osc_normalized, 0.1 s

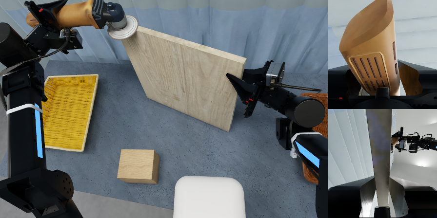R 486 -82 364, 40 85 33, -91 42 4, 17. L 630 341 486, 91 -42 -1, -3 -9 100, 48. Camera 139 -18 881, 43 18 -88, 6 -98 -17

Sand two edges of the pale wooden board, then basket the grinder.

[0.004, -0.006, -0.001, 0.000, 0.000, 0.000, 1.00, -0.014, -0.074, -0.005, -0.006, -0.005, 0.029, 0.85]
